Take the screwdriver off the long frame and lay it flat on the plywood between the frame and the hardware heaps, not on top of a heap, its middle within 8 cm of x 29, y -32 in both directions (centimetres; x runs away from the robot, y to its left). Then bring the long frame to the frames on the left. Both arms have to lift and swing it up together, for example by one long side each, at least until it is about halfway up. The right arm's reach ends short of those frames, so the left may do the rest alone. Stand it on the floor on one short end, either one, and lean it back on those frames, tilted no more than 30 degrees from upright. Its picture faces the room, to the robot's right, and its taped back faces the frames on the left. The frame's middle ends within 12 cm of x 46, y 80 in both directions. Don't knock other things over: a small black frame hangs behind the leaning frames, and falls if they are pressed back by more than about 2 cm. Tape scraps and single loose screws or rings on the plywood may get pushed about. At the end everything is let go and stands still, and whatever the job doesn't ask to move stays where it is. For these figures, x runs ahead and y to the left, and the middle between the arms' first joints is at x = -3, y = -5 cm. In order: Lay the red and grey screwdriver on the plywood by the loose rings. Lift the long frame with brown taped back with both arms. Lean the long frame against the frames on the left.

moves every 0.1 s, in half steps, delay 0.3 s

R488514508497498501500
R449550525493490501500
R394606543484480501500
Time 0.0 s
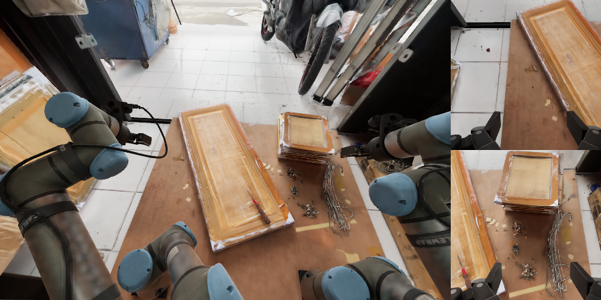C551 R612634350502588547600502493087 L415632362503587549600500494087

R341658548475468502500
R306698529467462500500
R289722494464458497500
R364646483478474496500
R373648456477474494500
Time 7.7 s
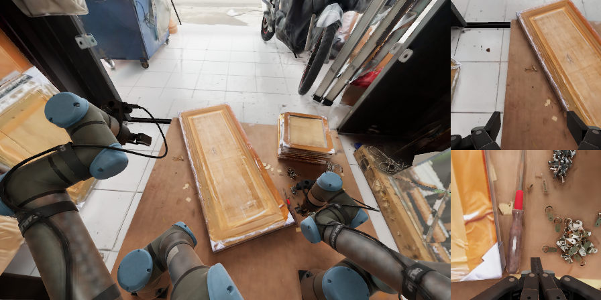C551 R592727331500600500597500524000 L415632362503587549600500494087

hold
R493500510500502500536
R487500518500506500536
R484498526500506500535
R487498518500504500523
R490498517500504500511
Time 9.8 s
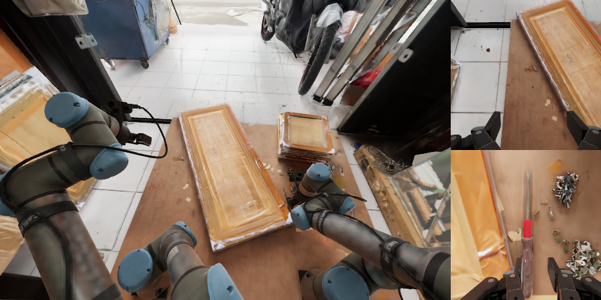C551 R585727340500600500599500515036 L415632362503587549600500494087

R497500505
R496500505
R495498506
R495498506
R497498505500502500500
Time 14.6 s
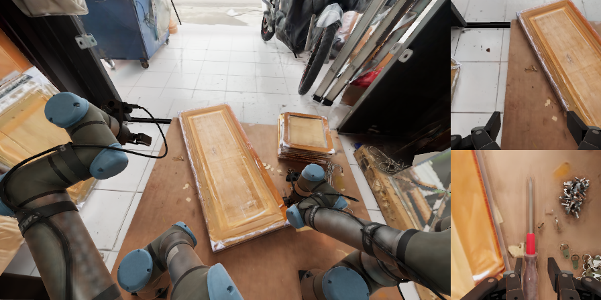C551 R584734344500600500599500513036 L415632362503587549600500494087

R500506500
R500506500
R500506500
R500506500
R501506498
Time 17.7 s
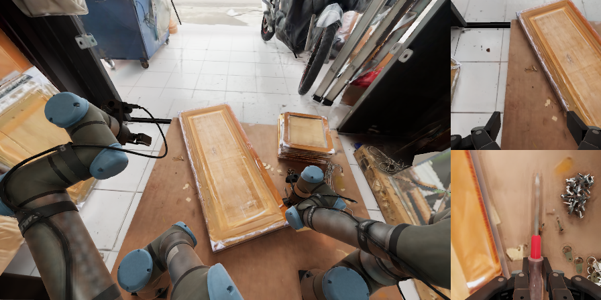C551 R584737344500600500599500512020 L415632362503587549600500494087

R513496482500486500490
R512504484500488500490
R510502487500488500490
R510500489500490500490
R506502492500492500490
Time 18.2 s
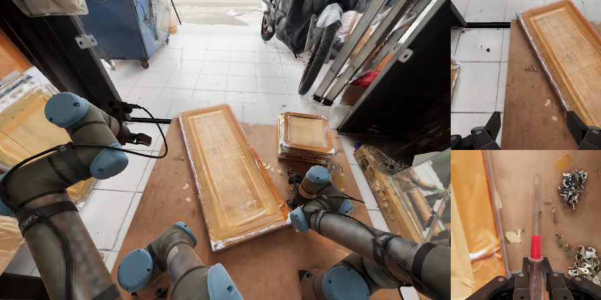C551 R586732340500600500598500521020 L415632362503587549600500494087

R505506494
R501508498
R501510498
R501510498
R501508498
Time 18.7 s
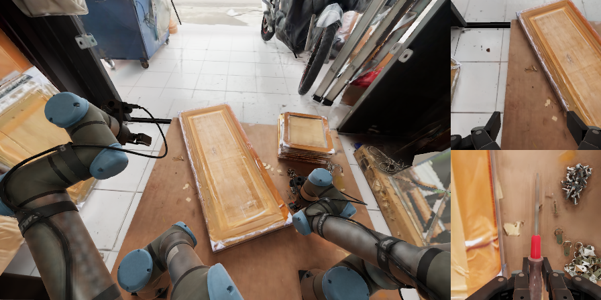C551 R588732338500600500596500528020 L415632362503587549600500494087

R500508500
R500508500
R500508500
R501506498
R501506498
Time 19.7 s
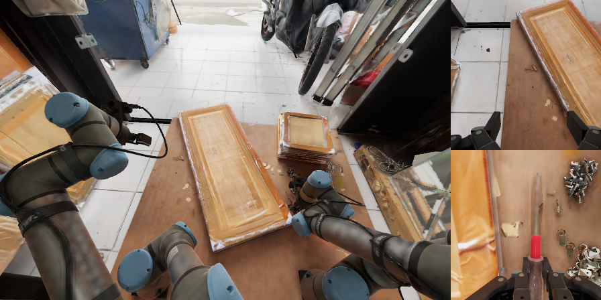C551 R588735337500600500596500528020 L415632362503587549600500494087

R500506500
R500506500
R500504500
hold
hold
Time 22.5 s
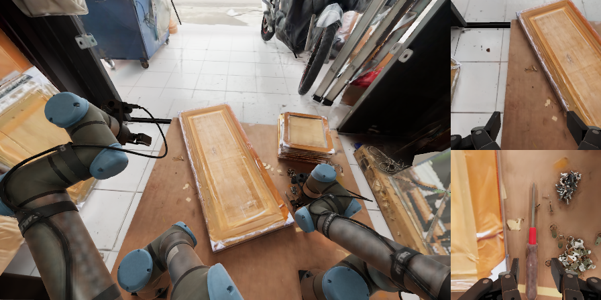C551 R588725338500600500596500529045 L415632362503587549600500494087

hold
R488500508498500504500
R457500531494498517500
R418500563491496533500
R391500597491496549500
R382502622491496558500
R388506636496494562500
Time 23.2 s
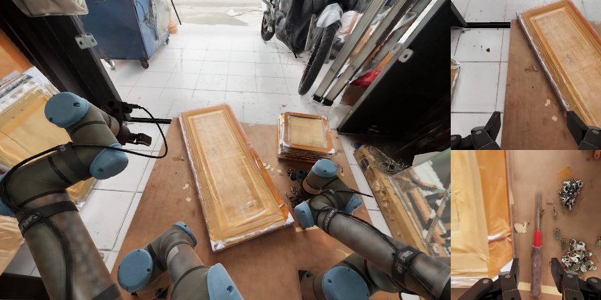C551 R586721339497600499596504529045 L415632362503587549600500494087

R408510632500494557500
R435510611502496547500
R464508574502498529500
R485504533502498514500
R495502506
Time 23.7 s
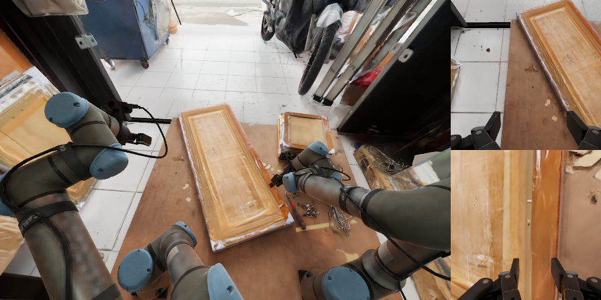C551 R559722369451587493581548533045 L415632362503587549600500494087

hold
hold
hold
L498506504500502500500
L499526513498508499500
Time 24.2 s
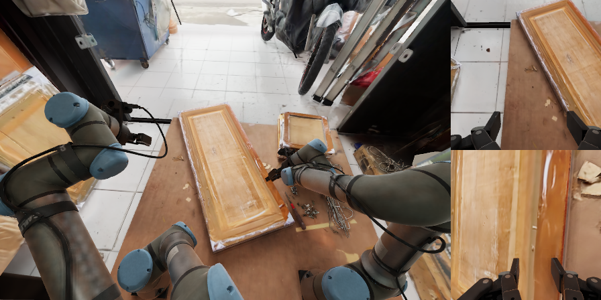C551 R556722376443582494576555534045 L415632362503587549600500494087

L496554527497518497500
L498584539496526494500
L499610546497534492500
L504634548497540492500
L510654544501546489500
L523666535503548488500
L536674523507550485500
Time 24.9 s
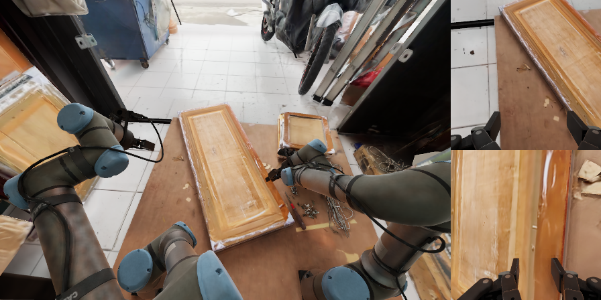C551 R556722375443582494576555534045 L415649369515588545597496476087

L548676511509552485500
L561672497513552482500
L572664483517548482500
L582650470519544482500
L587634459521540483500
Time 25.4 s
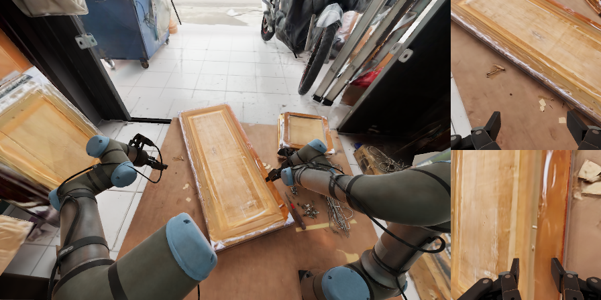C551 R556722375443582493576555534045 L423687375541583538579488440087

L591612452522536481500
L591592447524532482500
L584572448523526484500
L575554453521522488500
L562538461518516491500
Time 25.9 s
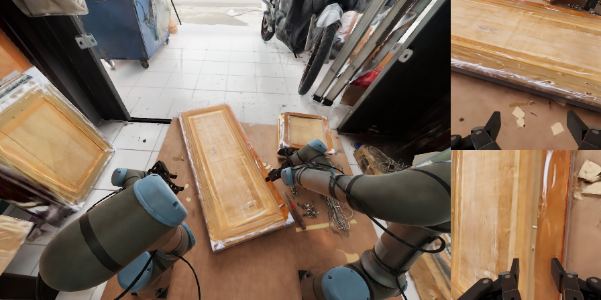C551 R556722375443582493576555534045 L442719367564570532553491416087

L547524469512512492500
L529514480507506494500
L513506491
L503502497
hold
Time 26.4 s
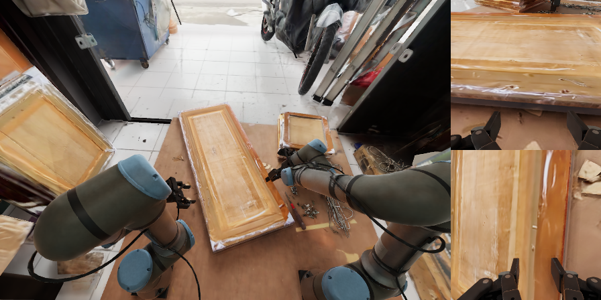C551 R556722375443582493576555534045 L457730358574560531540499408087

hold
hold
R500500500500500500540
R500500500500500500540
R500500500500500500540
R500500500500500500529
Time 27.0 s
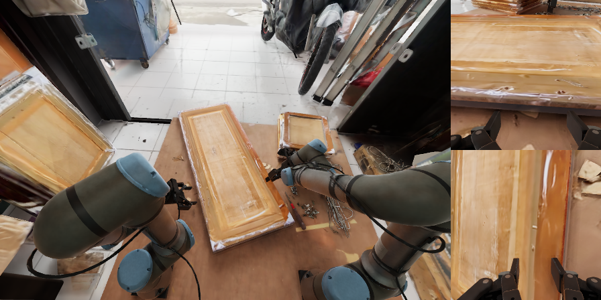C551 R556722375443582493576555534046 L458730357575559531539499408087

R500500500500500500517
R500500500500500500505
hold
hold
hold
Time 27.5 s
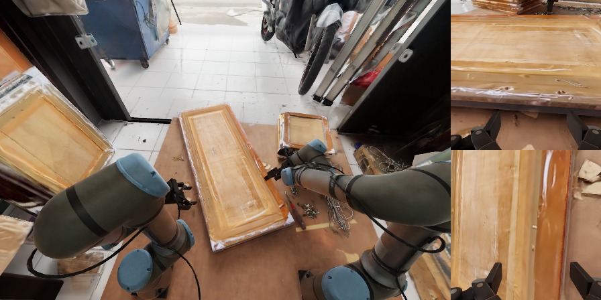C551 R556722375443582493576555534087 L458730357575559531539499408087

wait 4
R500504500
R498510499
R496514498 L502504501
R496516498 L502506501
R497514501 L502508501
R498514499 L504510500
R496512498 L504512500
R496512498 L506512501
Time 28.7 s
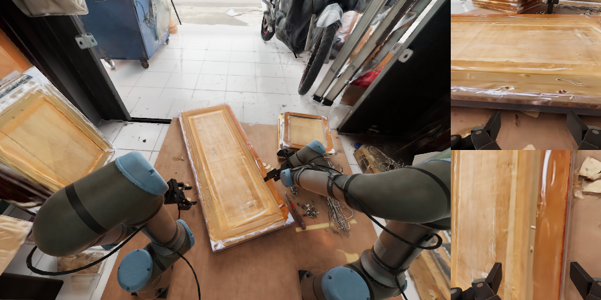C551 R555725375443582493576555534087 L458731357575559532539500408087

R497508501 L504508500
R500508500 L504508500
R498508499 L504510500
R498510499 L504510500
R498508499 L504508500
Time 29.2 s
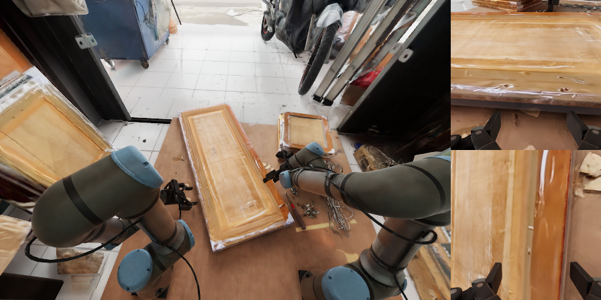C551 R555727375443582493576555534087 L459733357575559532539500408087

R498508499 L503506499
R498506499 L503506499
R498504499 L504504500
R498502499 L506504501
R496504498 L506504501
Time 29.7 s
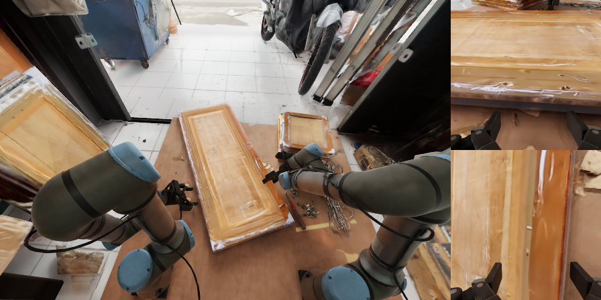C551 R554729375443582493576555534087 L459734357575559532539500408087

R496504498 L504504500
R496504498 L504504500
R496504498 L506504501
R496504498 L506504501
R496504498 L506502501
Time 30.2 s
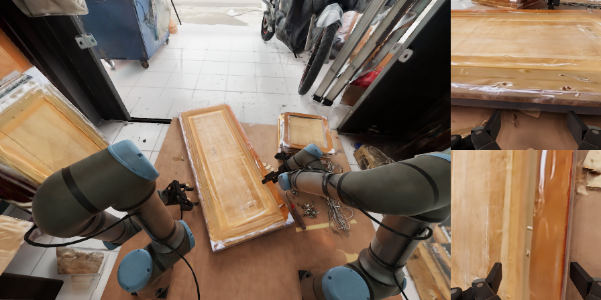C551 R554730375443582493576555534087 L460735358575559532539500408087

R496502498 L504502500
R496502498 L506502501
R496502500 L506502501
L506502501
hold
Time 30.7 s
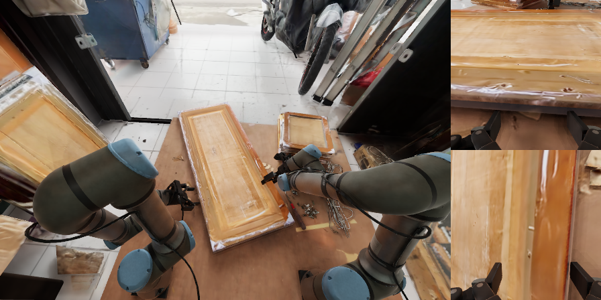C551 R553730374443582493576555534087 L461736358575559532539500408087

hold
hold
hold
R498500499
R496500498 L503500499
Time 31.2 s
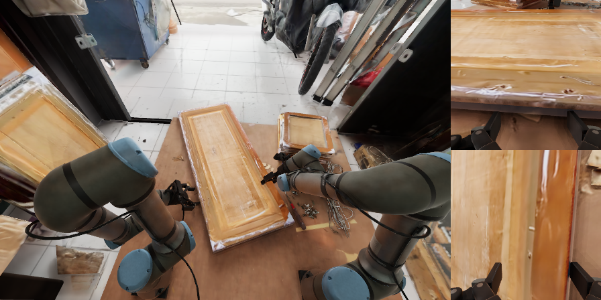C551 R552731374443582493576555534087 L461736358575559532539500408087

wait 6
R496496498 L503498499
R496492498498500499500 L503494499
R496482498496500498500 L503490499494500495500
R496474500496500500500 L504484500487500490500
R495466502496500500500 L503484499477500483500
R495466502496500500500 L503484497472500480500
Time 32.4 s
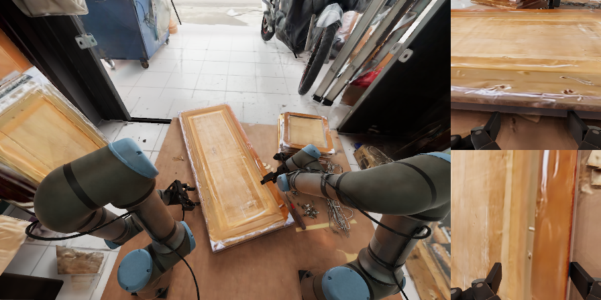C551 R552730374444582493577555533088 L462736358575559531539499408088

R495462502496500500500 L504486495466498478500
R496464505496500500500 L505484494465498480500
R494466504496500500500 L505486494466496478500
R494468504496500500500 L506486492467496476500
R495470502 L508488493469496477500
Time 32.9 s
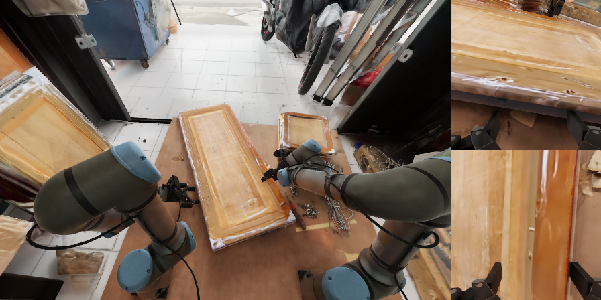C551 R552725374445583490577555531088 L462733358582554521538478410088

R494472504497500501500 L507486494473498478500
R495480502 L508490497482504483500
R495486502 L510494498492510485500
R496490500 L509496500497512488500
R496492500 L509496500499512488500
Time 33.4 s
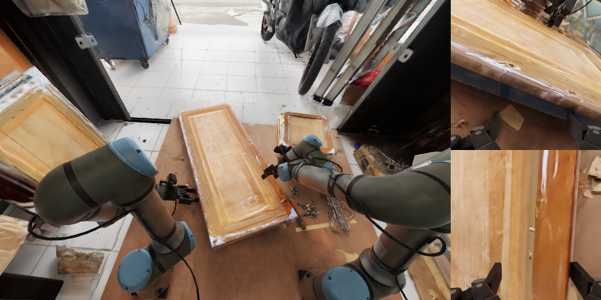C551 R552719375446583488578555529088 L463730356590543511534450420088

R496494500 L509494500501512489500
R496494500 L508492502502512490500
R496494500 L508492502502512490500
R496494500 L508492502502512490500
R496494500 L508490502504514491500
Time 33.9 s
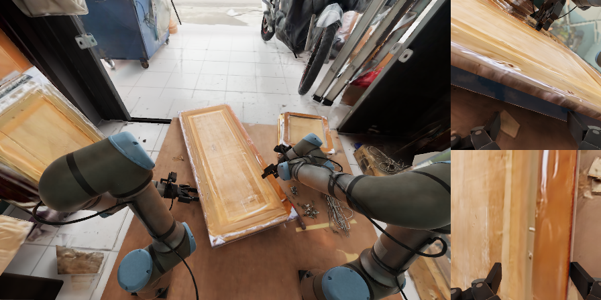C551 R552718375446583487578555529088 L465728356594534502522444420088

R496494500 L508488502504514491500
R496494500 L508488502503516493500
R496494500 L509488500503514493500
R496494500 L506484501503512495500
R496494500 L506480501502510496500
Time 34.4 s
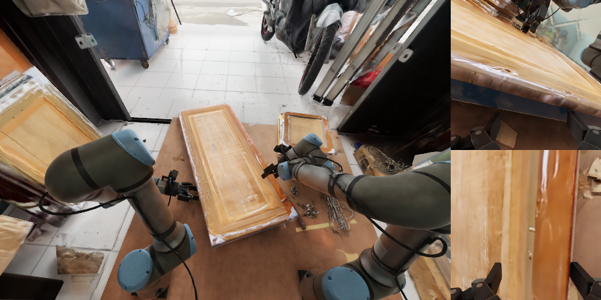C551 R552718375446583487578555529088 L466726356596527493509445417088

R495502497 L504488500502506501500
R496512498502498501500 L502496501505502503500
R497522497504498502500 L502504501506500505500
R497526497505498503500 L502504501508500506500
R498528495505500503500 L502504501508500506500
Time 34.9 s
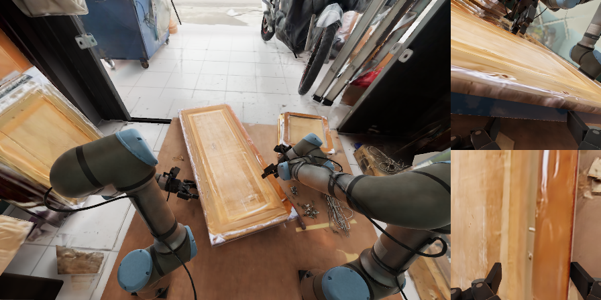C551 R552718375446583488578555529088 L467723356596525484500447415088

R498528495505500504500 L502504501508498506500
R499528497 L500504500507500508500
R499528497505500504500 L500504500507500508500
R499524497 L500502500506500507500
R501524498505500503500 L501502498504500506500
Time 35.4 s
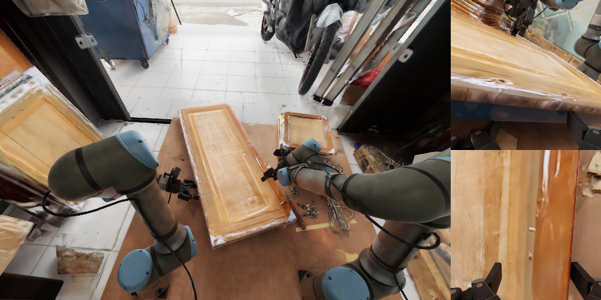C551 R552725375445583490577555531088 L468725356594530486502452412088

R503518499 L501500498499500506500
R503514499 L499500497497500505500
R504506500 L498492499481502502500
R506504501 L497482503467506500500
R504500502 L497478507458508500500
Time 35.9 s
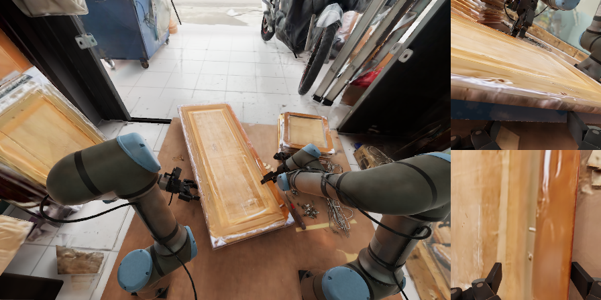C551 R552730374443582493576556533087 L468725356593535487505454411088

L497482507459508503500
L498486508458508505500
L498484510455508506500
L499484511458504505500
L501484512461500504500
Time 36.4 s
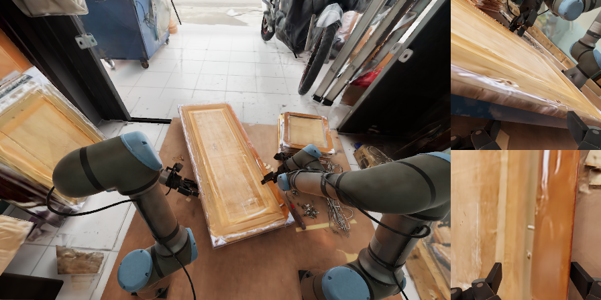C551 R553731374443582493576556533087 L467722357591531474502433426087

L505486513464488501500
L505486513467482500500
L504490511478482499500
R500496500 L502490510476482500500
R500492500 L503490512471478500500
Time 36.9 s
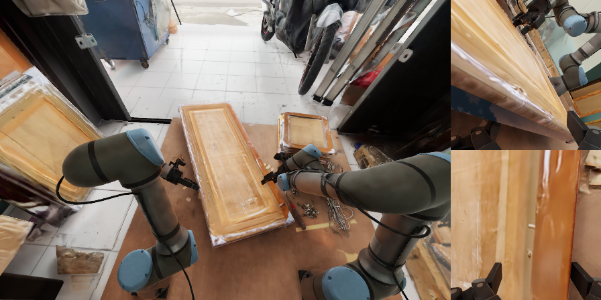C551 R553731374443582493576556533087 L467718360591524466504413451087

R500490500 L504488515465472499500
R500488500 L504488515467472500500
R498490499 L503488517467472500500
R497488501 L501488516467472500500
R497488501 L501488518467472500500
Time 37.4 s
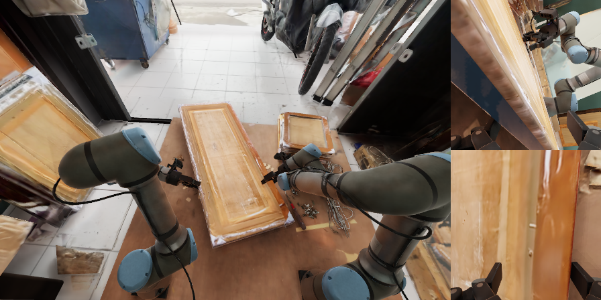C551 R553730374443582493576556533087 L468716363596517478511404474088

R497486501 L501488518466472502500
R498492499 L499492511478484501500
R500496500 L500496504491494500500
hold
hold
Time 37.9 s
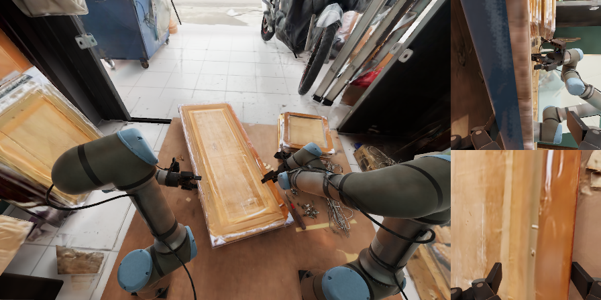C551 R553728374443582493576556533087 L469714366599514494514401501088

hold
hold
L500500500500500500460
L500500500500500500460
L500500500500500500460
L497500501500500500460
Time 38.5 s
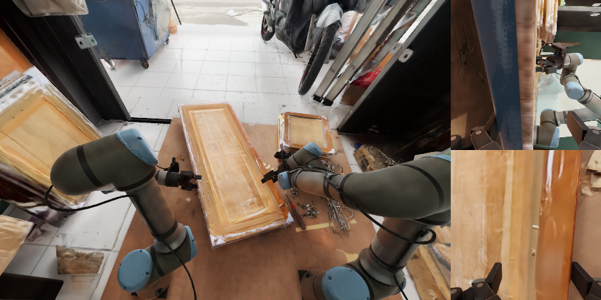C551 R553727374443582493576556533087 L469714367599514496514401505087

L498500499500500500460
L498500499500498500460
L500500500500498500460
L499500502500500500460
L499500502500500500460
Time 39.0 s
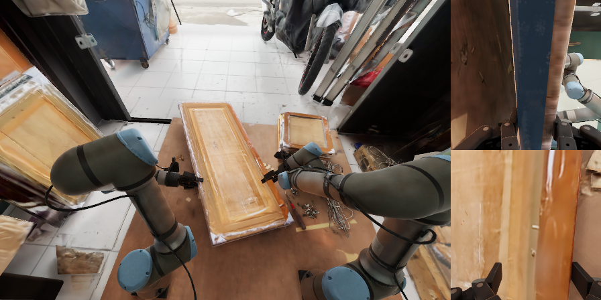C551 R553727374443582493576556533087 L469714367599514496514401505042

hold
hold
hold
hold
R502476501 L498486504498500499490
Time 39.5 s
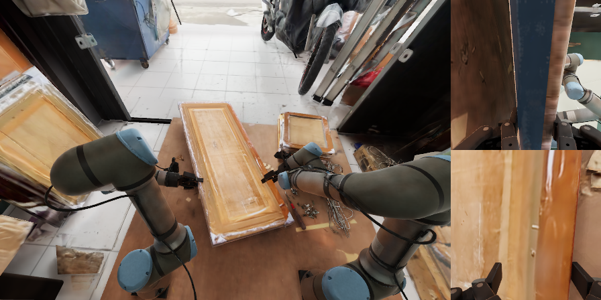C551 R553727374443582493576556533087 L469714367599514497514401505042

R505454503 L497472505495500497490
R511424505 L496454509491500496490
R513414506 L495448511489500495490
R509438504 L497464507493500497490
R504474502 L498486504
hold
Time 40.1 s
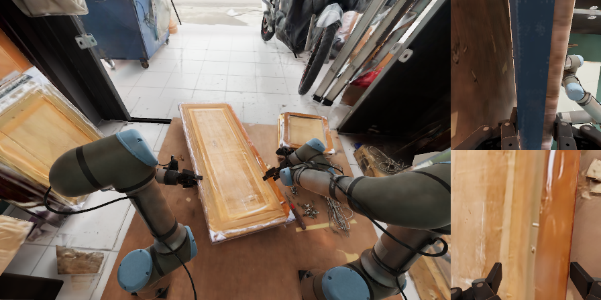C551 R553720374443582493576556533087 L468710367599512496512401508042

hold
R495468473515498492500
R488434446527494484500
R483412428536492479500
R483416432532492479500
R484416431534494478500
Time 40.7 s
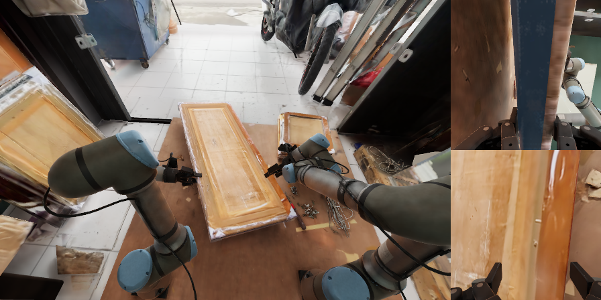C551 R554712374444583494577554534087 L468705368599511496511401511042

R483412428535492477500
R484414426534492478500
R484416431532492479500
R485418432532494479500
R485418433532494479500
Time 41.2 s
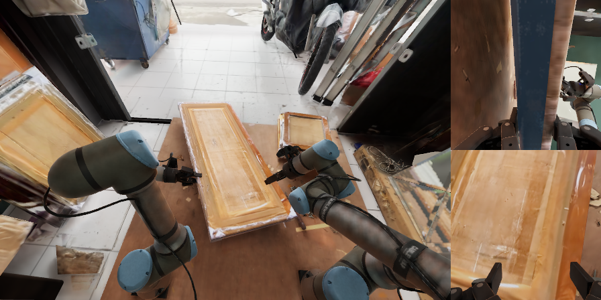C551 R550689356461590518581525553087 L468705368599511496511401511042

R484416431534492478500
R483412428534492478500
R484412431533492480500
R485418438531494481500
R486430445527494484500
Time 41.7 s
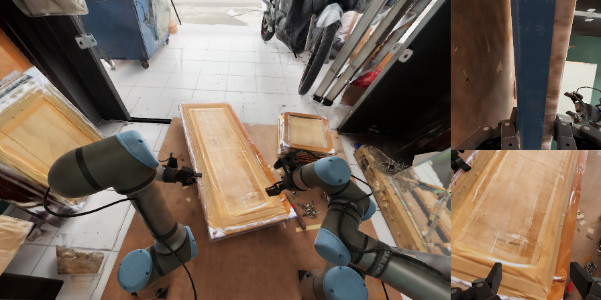C551 R546670340474588540580496560087 L468705368599511496511401511042

R486436449525494485500
R488442455521494488500
R490446460520496490500
R489448462520496490500
R490448460520496490500
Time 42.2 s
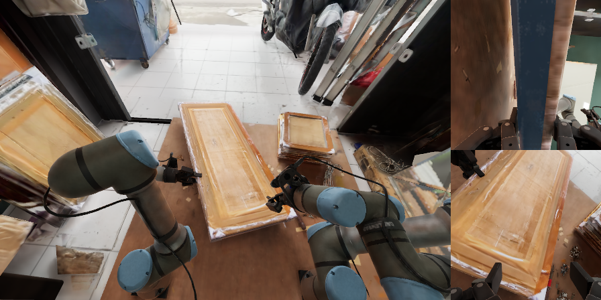C551 R543654326484580558574471561087 L468705368599511496511401511042

R486442454522494486500
R486436449525494485500
R489456466516496490500
R496482485506500496500
hold
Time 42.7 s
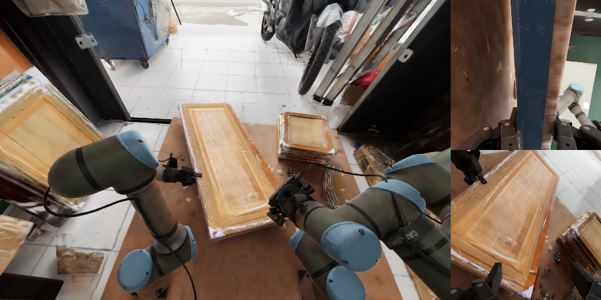C551 R541641316489571570568454557087 L468705368599511496511401511042

hold
hold
hold
R487506494503498497500
R458528476510496492500
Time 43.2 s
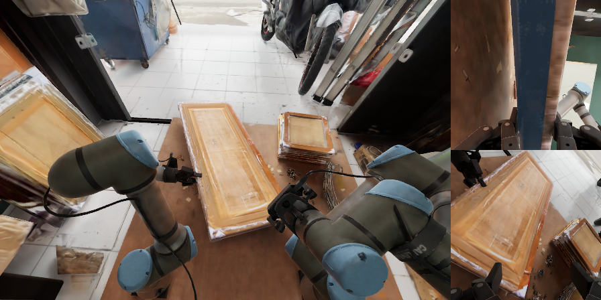C551 R540637313491568573566449555087 L468705368599511496511401511042

R421564452521492483500
R394604433532488478500
R387640425539484472500
R398668430546480468500
R424684445549478465500
R453686467551474466500
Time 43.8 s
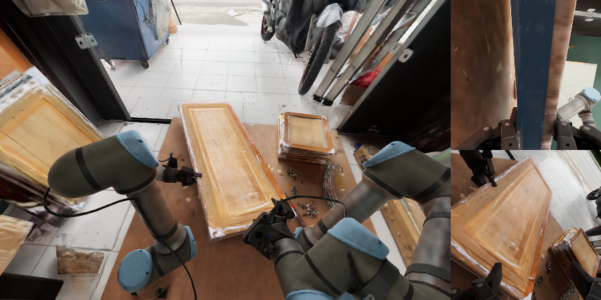C551 R528647306493560580559438551087 L468705368599511496511401511042

R481672493547474469500
R502646514544476472500
R514610526538478476500
R518576528531482481500
R512542521518488489500
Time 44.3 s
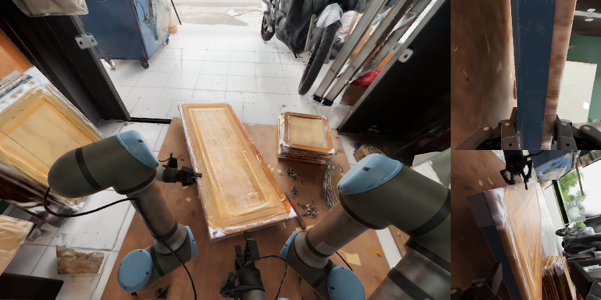C551 R512691296488524596529408527087 L468705368599511496511401511042

R506518511509496495500
R501504503
hold
hold
hold
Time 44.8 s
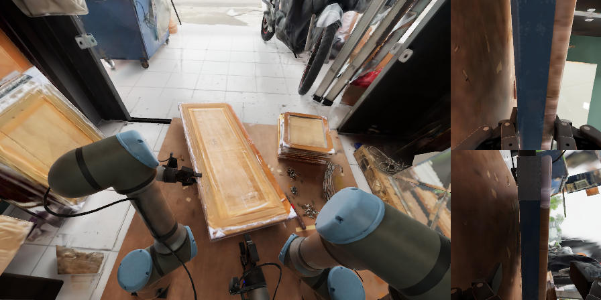C551 R515705300480509598516402512087 L468705368599511496511401511042

R497500507
R496500514
R495502520
R496502518
R497502516
R498500514
R499500511
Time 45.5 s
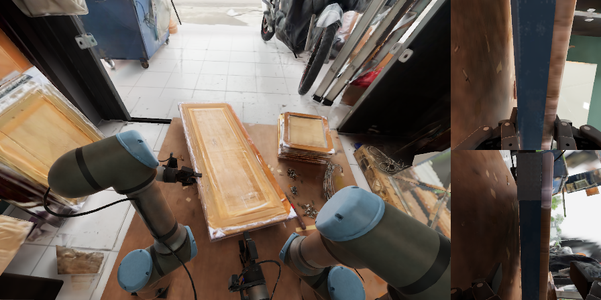C551 R514705302480509598516402512087 L468705368599511496511401511042

R499502511
R499502511
R499502513
R498500510
R498500508
